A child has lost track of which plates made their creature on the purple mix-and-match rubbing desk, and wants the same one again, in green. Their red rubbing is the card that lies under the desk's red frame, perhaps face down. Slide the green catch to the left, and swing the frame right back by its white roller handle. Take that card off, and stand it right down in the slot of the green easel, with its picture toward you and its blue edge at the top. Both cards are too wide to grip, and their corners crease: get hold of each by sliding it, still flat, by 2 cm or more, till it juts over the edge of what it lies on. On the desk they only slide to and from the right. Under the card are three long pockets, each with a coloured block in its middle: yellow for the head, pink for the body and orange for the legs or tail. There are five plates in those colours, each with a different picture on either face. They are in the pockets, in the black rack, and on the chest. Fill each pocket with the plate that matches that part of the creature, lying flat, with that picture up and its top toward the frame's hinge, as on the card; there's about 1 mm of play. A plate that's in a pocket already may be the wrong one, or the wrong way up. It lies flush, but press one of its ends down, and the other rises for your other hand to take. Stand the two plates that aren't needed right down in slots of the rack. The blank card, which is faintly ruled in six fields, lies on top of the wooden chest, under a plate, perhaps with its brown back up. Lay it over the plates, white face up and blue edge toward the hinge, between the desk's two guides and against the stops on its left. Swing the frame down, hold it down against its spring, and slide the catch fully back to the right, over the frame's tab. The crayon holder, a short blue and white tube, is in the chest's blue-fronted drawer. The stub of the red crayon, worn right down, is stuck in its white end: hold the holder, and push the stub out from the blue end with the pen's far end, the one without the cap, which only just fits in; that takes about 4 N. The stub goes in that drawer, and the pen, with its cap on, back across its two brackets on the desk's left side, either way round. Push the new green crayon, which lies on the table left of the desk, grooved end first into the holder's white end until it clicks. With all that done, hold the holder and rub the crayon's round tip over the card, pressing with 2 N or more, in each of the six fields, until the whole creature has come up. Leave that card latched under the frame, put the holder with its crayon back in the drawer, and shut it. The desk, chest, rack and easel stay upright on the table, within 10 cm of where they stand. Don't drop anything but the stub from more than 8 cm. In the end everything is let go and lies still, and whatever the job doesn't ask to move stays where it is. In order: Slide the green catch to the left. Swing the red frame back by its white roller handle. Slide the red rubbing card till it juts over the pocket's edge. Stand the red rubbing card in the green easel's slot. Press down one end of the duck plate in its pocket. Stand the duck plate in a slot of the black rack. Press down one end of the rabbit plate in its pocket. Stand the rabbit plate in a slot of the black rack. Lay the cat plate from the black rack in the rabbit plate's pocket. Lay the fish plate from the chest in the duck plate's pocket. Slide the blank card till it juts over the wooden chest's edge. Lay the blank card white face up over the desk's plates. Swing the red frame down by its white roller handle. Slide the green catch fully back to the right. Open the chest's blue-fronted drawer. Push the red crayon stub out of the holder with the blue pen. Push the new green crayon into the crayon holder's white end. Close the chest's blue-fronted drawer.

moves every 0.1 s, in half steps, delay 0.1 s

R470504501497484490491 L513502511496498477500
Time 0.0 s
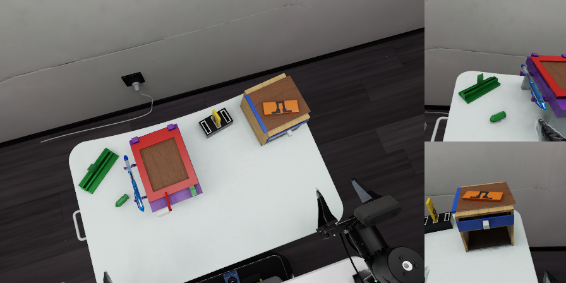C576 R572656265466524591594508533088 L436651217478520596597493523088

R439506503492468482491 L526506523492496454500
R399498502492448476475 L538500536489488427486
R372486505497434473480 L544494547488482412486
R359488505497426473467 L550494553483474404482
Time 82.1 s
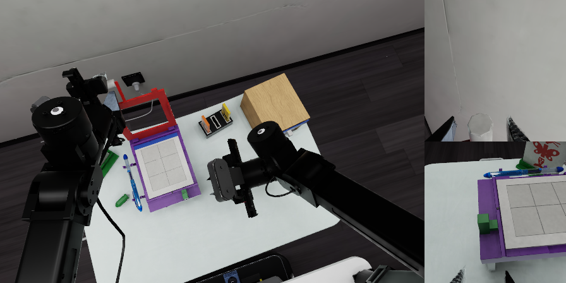C576 R500660263421558480475501597029 L450625312497548588484413547035

L500502500498500499481
L500502500500500500493
L511496472494500498493
L521490444491500496493
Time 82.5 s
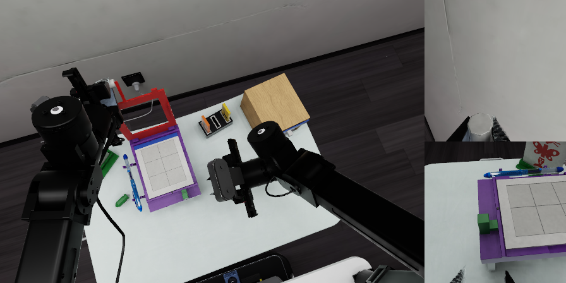C576 R500660263421558480475501597029 L450625312497548588484413547017

L531494411483500494490
L537498396479500492490
L539512391478500492490
L538522393478500492490
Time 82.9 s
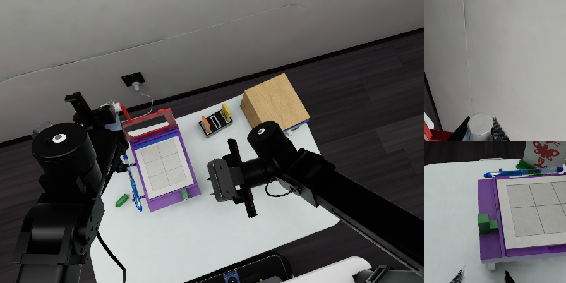C576 R500660263421558480475501597029 L455623296499555583482418554017

L537536396479500492490
L536546398478500492490
L535560402478500492490
L535570406478500492490
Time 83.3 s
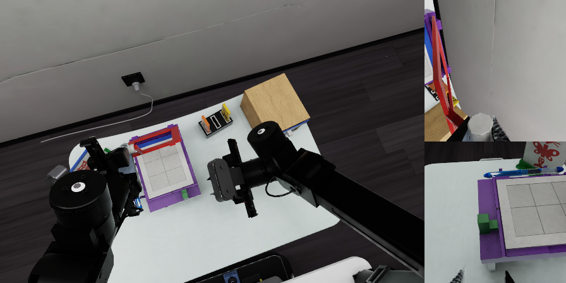C576 R500660263421558480475501597029 L462628277501564577479425563017

L532580414478500492490
L530590420475500493490
L526598431477500493490
L523604438477500493490
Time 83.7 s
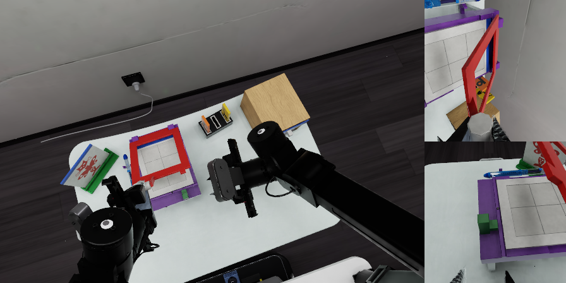C576 R500660263421558480475501597029 L468641261504573568475435572017

L517596455481500493490
L511584470487500495490
L508568479491500496490
L506558483491500496490
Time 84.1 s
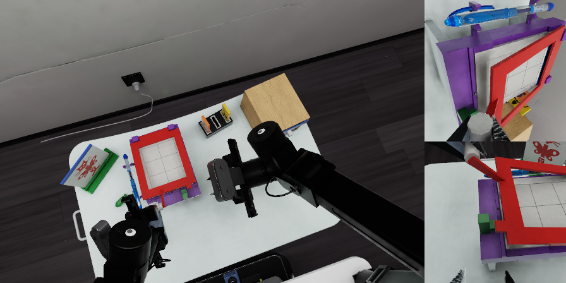C576 R500660263421558480475501597029 L471658252507581559473445579017

L503546486490500498490
L501540485490500498490
L499536485489500500490
L499534485489500500490
